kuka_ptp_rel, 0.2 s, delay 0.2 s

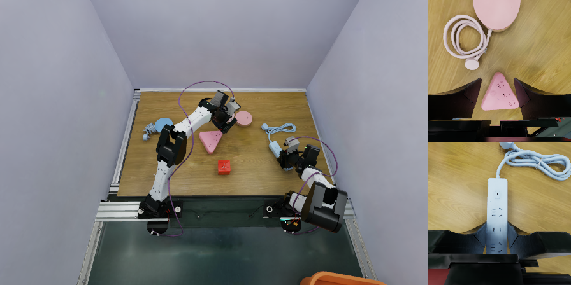R joints -21 65 17 2 -35 -31, 263 -321 26, 73 31 -60, 40 -92 2, 42. L joints -35 128 112 -43 11 18, 431 -6 81, 31 -44 -84, -81 -58 1, 79. Camera -162 59 955, 49 -2 -87, -1 -100 1

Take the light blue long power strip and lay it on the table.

R: PTP_REL {A1 0.10, A2 -0.22, A3 0.10, A4 -0.41, A5 0.04, A6 -0.13}
R: GRIP(69.6)
L: PTP_REL {A1 -0.05, A2 -0.06, A3 -0.13, A4 0.11, A5 -0.02, A6 -0.04}
L: GRIP(78.4)
